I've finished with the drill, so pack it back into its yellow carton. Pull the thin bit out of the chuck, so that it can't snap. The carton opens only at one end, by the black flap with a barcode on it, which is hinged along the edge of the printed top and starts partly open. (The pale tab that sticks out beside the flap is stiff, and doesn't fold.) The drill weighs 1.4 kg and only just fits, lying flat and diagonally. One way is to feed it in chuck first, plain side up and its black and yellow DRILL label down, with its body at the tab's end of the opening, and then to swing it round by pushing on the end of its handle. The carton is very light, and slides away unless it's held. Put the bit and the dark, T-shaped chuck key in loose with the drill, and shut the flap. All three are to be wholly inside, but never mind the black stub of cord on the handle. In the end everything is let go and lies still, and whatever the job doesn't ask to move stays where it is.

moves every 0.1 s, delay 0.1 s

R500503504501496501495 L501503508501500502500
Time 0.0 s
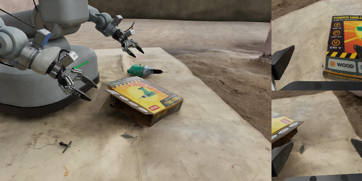C524 R465573408584554496497497400102e330482427 L508571531573558464452506413101e378496602

R501506508501492501495 L501505516502500504500
R502514517502484503481 L504509535504500507500
R502521525504478504484 L504514549506500511500e517491528
R503525527504474505472 L507517562508500513500e523490533
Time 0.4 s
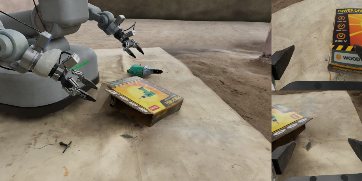C524 R465577413582556511513500401090e334482419 L508575540568565465451505413101e381495606

R502527528504472505480 L506518564508500514500
R503527528504471505471 L507519567509499514500
R502528527504472505480 L508518566508499513500
R503526525504473505473 L509519566508499513500e539484537
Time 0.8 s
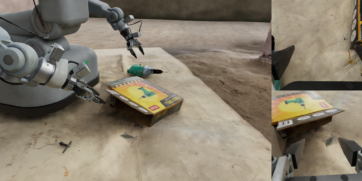C524 R465586425566559546551509415059e348486404 L509583565552581473450503413101e391492619

R503525524504474505482 L508522567508499514500e545479540
R504517515502482503483 L506524567509500514500
R504512509501489502491 L505526566508500514500
R501506505501495501495 L507526565508499514500e561467534
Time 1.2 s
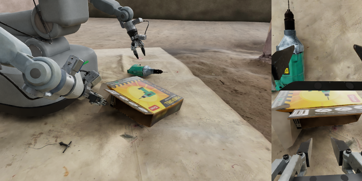C524 R466594433545560566574516435034e364494398 L511592589535592482449502414101e408485632

R501502501 L505529566509499515500e565467528
L503529563508500514500
L502528560507499513500
L502520545506499509500
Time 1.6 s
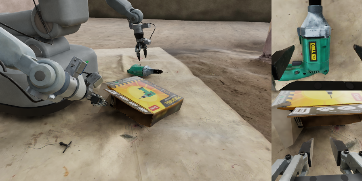C524 R466595433543560567576516437032e366496398 L513602613517598491449501414101e430475642

L502513531504499506500e533487503
L500507513501500503500e521489503
L501502509
L498501501
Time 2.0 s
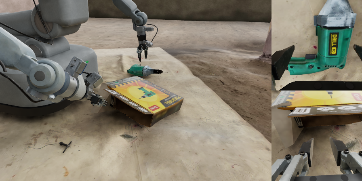C524 R466595434543560568576516437032e366496398 L514607623510599495450501414101e441471643

hold
hold
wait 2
R506503508 L500503496
R511505515 L500506491
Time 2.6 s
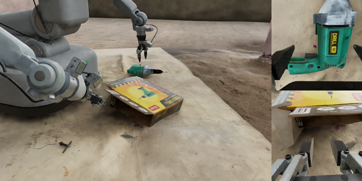C524 R466595434543560568576516437032e366496398 L513607623509599495450500414101e441471643

R518508524 L498509484
R523509528 L497511481e511501499
R521503526 L498514483e515500499
R517497519 L499515488
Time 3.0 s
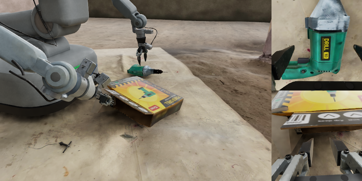C524 R473598444543560568576517437032e369502402 L513611618510599495450500413101e442474642

R516483512 L500515493
R517470510 L500514497e510505497
R524466514 L501508501e514496500
R529469519 L500503503
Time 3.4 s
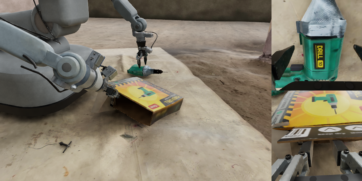C524 R478592449542560568576518437032e371504402 L513616614510599494450500414101e446476641

R524479521 L501500502
R517488517
R503495501 Le512491501
R493496488 Le514489501
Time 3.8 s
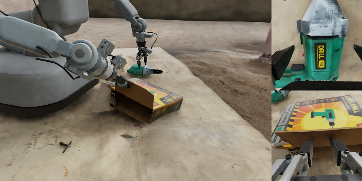C524 R486585456543559568576517437032e374505402 L513617615510599495450500414101e448475641

R478503471498498500500 L500500502
R469507463497497500500
R461519456494493500500
R457527456492489500500 Le509494500
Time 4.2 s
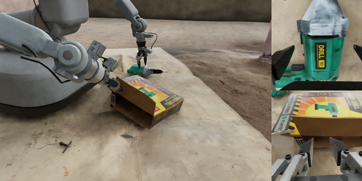C524 R477586446540561569579514441032e370500399 L513617615509599495450500414101e451472641

R455532454491488500500 Le510493500
R453533455491488500500
R452534455490488501500
R453533455490488501500
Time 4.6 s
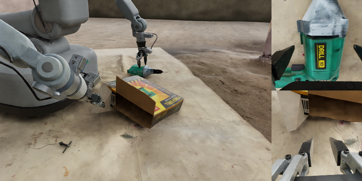C524 R460598428529568567589506455032e369494394 L513617615509599495450500414101e453470641

R454532455491488500500
R454532454491488500500 Le508495500
R456530456491489500505 Le509494500
R459528458491490500505
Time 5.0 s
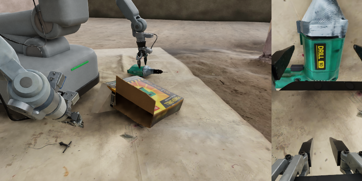C524 R442610410518576562596501472032e369491393 L513616615510599495450500414101e454470641

R470521469494493500500
R481513478496496500500
R494506489
R499502496
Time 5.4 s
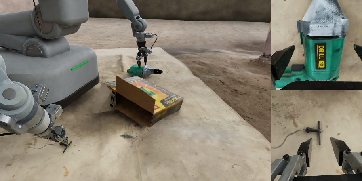C524 R431617399512581558598499481036e370491392 L513617615509599495450500414101e455469641

hold
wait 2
R501505502500500500494 L500504500
R501510506500501500494 L501507500
R500516510500502500486 L500512499
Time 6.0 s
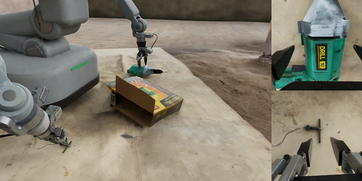C524 R431619399512581557598499481033e370492393 L513617615510599495449501414101e455470641

R499519510500503500489 L500514499
R500518508500502501488 L500516499
R500515505500502501493 L500516500e505512494
R501510502500501500494 L500515500e507510494
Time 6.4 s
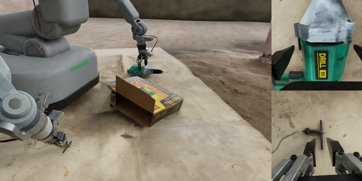C524 R431626403514581557598499478019e371497396 L514623614510599495449501414101e455475639

R499508501 L501515501
R500504500 L501513500
L501511499
R500500499500500500485 L501506500501500500465
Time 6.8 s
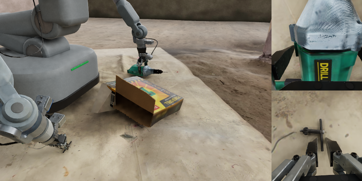C524 R431628404514581557597499478016e372499397 L514628615510599495449501414101e456479637

R500500499500500500485e502497496 L499502499501500500465
R500500500500500500492e501497496 L499500500500500500473
L499500501500500500477
L499500501500500500477
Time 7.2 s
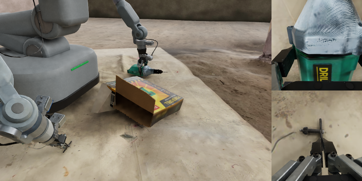C524 R431628404514581557597499478004e373498396 L514629614510599496450501414090e456481637

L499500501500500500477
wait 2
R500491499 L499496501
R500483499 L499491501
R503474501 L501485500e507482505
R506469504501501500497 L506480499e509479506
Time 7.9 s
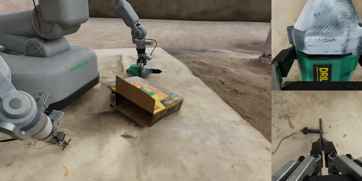C524 R431624403514581557597499477004e371495395 L512628615509600496450500413090e456478638

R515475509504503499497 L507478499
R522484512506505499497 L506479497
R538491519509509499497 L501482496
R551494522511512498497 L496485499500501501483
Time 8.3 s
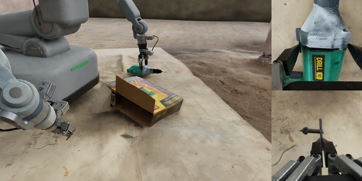C524 R437616408518577561596501471004e370493393 L515619615510599496450501413081e458470640

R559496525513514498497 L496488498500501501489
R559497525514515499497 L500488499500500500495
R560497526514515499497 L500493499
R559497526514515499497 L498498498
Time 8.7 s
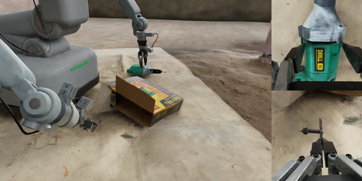C524 R460614419532564570588506454004e378504399 L515614615510599496450501414067e459465641

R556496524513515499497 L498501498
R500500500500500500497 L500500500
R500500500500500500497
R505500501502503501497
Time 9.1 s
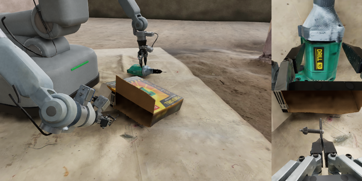C524 R472614426540557572583511445004e384511404 L514614615510599495450501414067e459464641

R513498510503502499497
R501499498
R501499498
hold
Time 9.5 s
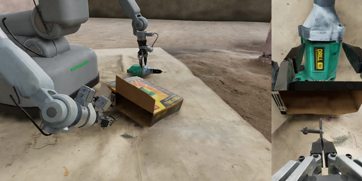C524 R474614427541556572582512444004e385511404 L514614615510599495450501414067e459464641

hold
hold
R508500501501501499497 L499501500500500500534
R515501503502502499497 L498503501500501500534
R529502508504504499497 L496505502500501500526
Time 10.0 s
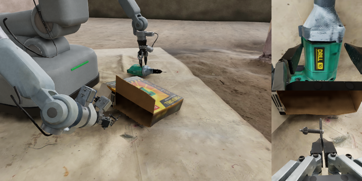C524 R475614427542555572581512443004e387512405 L515614615510599495449501414084e459465641

R539504510505505499497 L495506503500501500508
R544505513505505499497 L493508504
R542505514505505500497 L493509504
R536507520503504500497 L495511502
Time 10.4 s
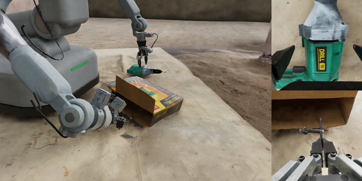C524 R491615432547550573578515439004e397517409 L514616616510599495448501414101e459466641

R531508525502502500497 L497512500
R523507526 L499514499
R520506523 L501516499
R517507522 L500517500e504514494
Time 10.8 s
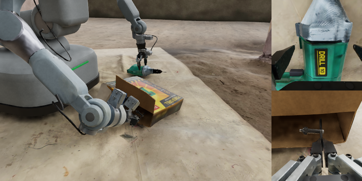C524 R502618442549548573576517437004e406521415 L513621616510599495448501415101e458470640

R517507524 L500517500e505513494
R514507519 L501514500
R510506514 L501513499
R505504506500501500514 L501507500500501500460
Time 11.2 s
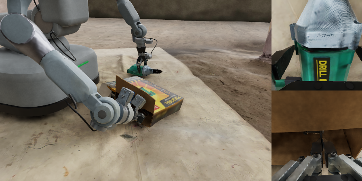C524 R508620450549548573576517437004e410523418 L513627616510599495448501415101e459476638

R501502502500500500513 L500502500500501500460
R500501500500500500511 L500500500500500500460
L501500500500500500461
L501500500500500500461
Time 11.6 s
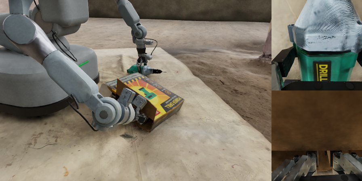C524 R509621451549548572576517437016e411523419 L513628616510599495448501415090e459477638

L501500500500500500461
hold
R496498497
R493495492
R488492485
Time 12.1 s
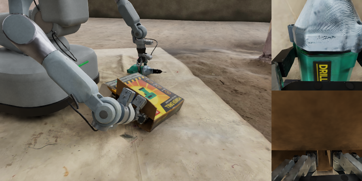C524 R509621451549548572576517437016e411523419 L513628616509599495448501415090e459477637

R487491482
R482489478 L501498500
R478487476 L500497500
R474485472 L500494500
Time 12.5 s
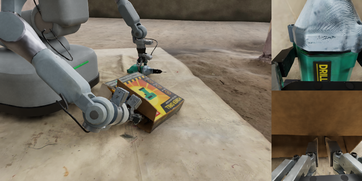C524 R502617443549548573576517437016e405521414 L513628616509599495448501415090e459477638

R472483470 L500492500e506489502
R478486477 L502491501e506488502
R486491485 L505490501
R494495496 L506490499
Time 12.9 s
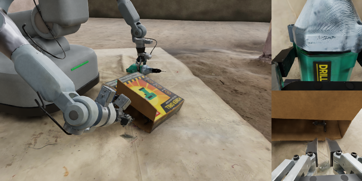C524 R493612433549548572576517437016e396517409 L511627616508600495448501415090e460474638

R498498498 L505492499
L504494499
L504496500
L503497501
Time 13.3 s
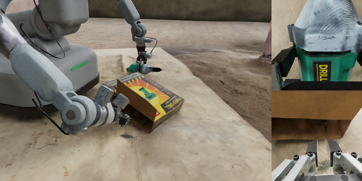C524 R492611432549548572576517437016e395517409 L512625616509599495448501415090e461473639

L503497501
L503497501
L503497501
L503497501
L503497501
L503498500
hold
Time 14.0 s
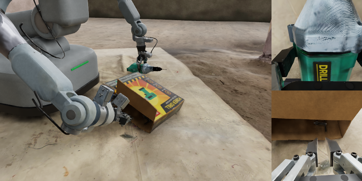C524 R492610432549548572576517437016e395516408 L513624616509599495448501415090e461472639

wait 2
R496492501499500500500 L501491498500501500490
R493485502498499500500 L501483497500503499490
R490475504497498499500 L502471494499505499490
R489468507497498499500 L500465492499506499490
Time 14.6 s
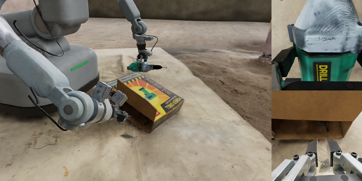C524 R490607432549550572576516437016e390514407 L513620616510599495445501416090e461467640

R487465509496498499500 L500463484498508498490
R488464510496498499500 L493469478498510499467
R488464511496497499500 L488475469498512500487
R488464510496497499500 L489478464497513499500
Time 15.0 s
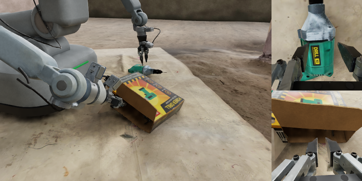C524 R485594434547553570577512438016e378507402 L515605611513599493436503423052e462454642

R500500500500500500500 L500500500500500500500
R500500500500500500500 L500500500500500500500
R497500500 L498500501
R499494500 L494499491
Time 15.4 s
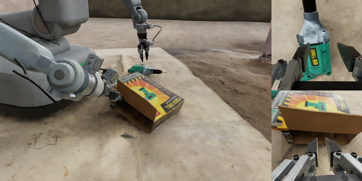C524 R483589434547555570578511439016e375504400 L516601607514599492432503427051e463451642

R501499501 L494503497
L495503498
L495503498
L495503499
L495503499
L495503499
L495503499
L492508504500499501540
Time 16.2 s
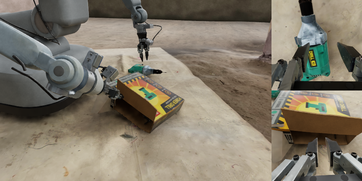C524 R483588434547555569578511439016e374503400 L515600606514599491431503428051e463450642

L490512509501497502540
L486518517502495503540
L484521522502494503521
L483523524502494503510
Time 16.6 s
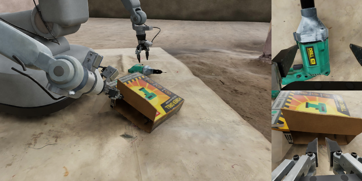C524 R483588434547555569578511439016e374503400 L514603608513599492433503425091e462452642

L484523524503494502500
L488526519502495502500
L489529514501496502500
L494529508501498501500
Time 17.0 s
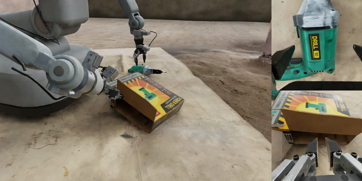C524 R483588434547555569578511439016e374503400 L509612616511599495439503421100e462458642

L498527504
L500524501
L500522502
L499518502
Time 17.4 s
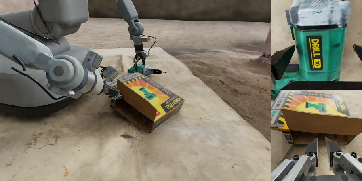C524 R483588434547555569578511439016e374503400 L509624617511599496440503420101e460469640

L498515501
L498509501500499501460
L497504501500499501460
L496502498500500501460
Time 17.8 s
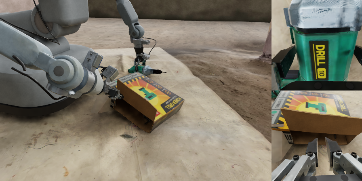C524 R483588434547555569578511439016e374503400 L510628618511599497441504419091e460473639

L495502497500500501462
L495502497499500501462
L495502497499500501462
L495502497
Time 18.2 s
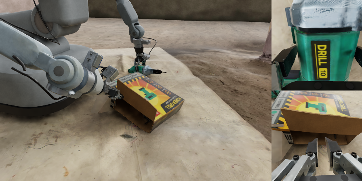C524 R483588434547555569578511439016e374503400 L510628618511599497441504419089e460473639

L495502497
L495502497
L495502497
L495502497
L496502497
L496502497
L496502497
L496502497
L496502497
L496503497
L496503497
L496504497
L496504497
L496505497
L496506497
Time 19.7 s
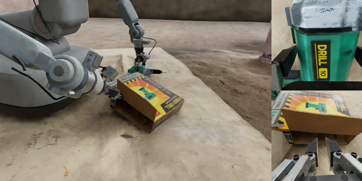C524 R483588434547555569578511439016e374503400 L510628618511599496441504419089e460473639

L496507497
L500500500
L500500500
L503496503
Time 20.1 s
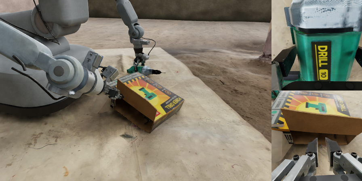C524 R483588434547555569578511439016e374503400 L508628617510599495441502419089e460473639

L504494504
L504495503
L508495505
L510495507
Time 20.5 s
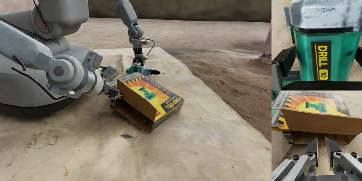C524 R483588434547555569578511439016e374503400 L506628616509599495441501419089e460473639

L510495507
L510488507
L510482506
L510485506
L510492504
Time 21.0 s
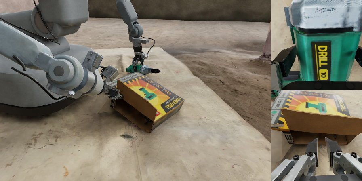C524 R483588434547555569578511439016e374503400 L506626617508600495441501419089e460470639

L510495504
L510495505
L511495505
L511495505
L511495506
L511495506
R500500500500500500511 L511491505
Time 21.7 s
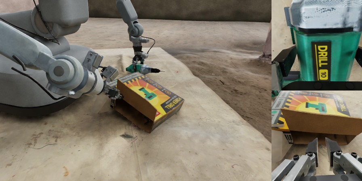C524 R483588434547555569578511439016e374503400 L506625616508600495441501419089e460469640

R500500500500500500511 L511487505
R500500500500500500508 L511482504501501498490
L511479503501502497490
L511478502501502497490
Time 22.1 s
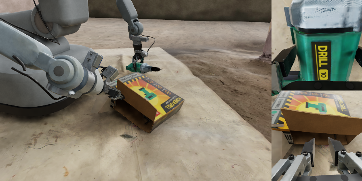C524 R483588434547555569578511439026e374503400 L505621616508600495440501420089e460466641

L511478500500502497490
L512478498500503497490
L512478498500503497490
L511479495500503497490
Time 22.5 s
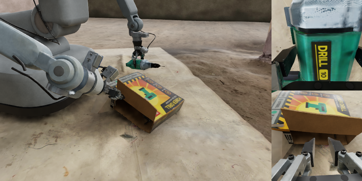C524 R483588434547555569578511439026e374503400 L506615615509599494438501422089e461459642

L511480494500504497490
L511482491500505497490
L511483489500505497490
L511482484500507496490
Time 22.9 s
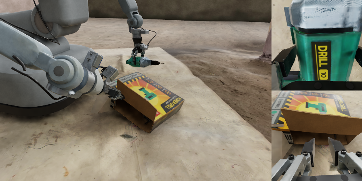C524 R483588434547555569578511439026e374503400 L505610612510599493434501425089e462454642

L512481481500508496490
L512476472498511495490
L513471465498513495490
L513468460498515494490
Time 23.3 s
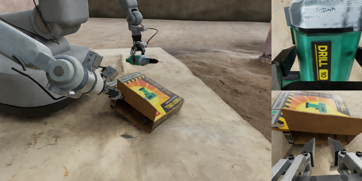C524 R483588434547555569578511439026e374503400 L504604604511599491426502433089e462450642

L513468457497515494490
L512469458497515494490
L512469458497515494490
L512470456497515494490
